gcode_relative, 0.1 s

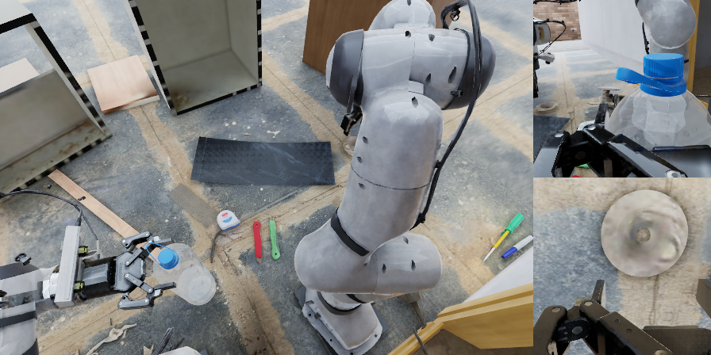R 420 -638 78, 0 0 -100, -8 100 0, 84. L 204 90 277, -31 -95 0, -95 31 0, 88. Camera -39 11 858, 47 -28 -84, -51 -86 0

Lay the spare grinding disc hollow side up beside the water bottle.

T1 G91 G1 X0.0 Y0.0 Z0.0 A0.0 B0.0 C0.0 S82.7
T2 G91 G1 X-0.4 Y0.0 Z-4.2
